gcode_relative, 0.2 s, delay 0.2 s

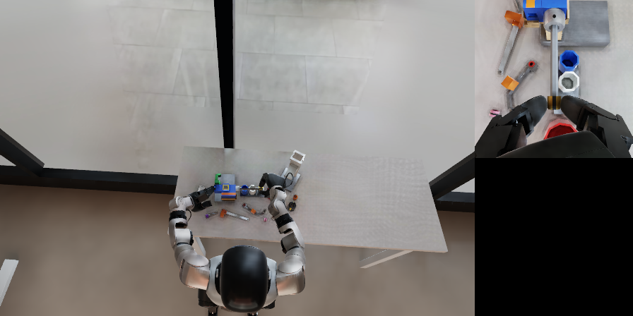R 388 -69 100, -3 49 -87, 100 7 1, 15, tips -11 72 126, -11 96 124, -47 42 59. L 371 148 100, 53 -84 11, 43 15 -89, 28, tips 7 66 124, 8 101 131, 45 42 56. Camera -99 14 1254, 48 3 -88, 6 -100 1

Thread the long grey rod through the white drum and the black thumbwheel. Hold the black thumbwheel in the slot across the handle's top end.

T1 G91 G1 X0.4 Y3.7 Z0.6 A0.0 B0.0 C0.0 S0.6
T2 G91 G1 X0.0 Y0.0 Z0.0 A0.0 B0.0 C0.0 S14.4
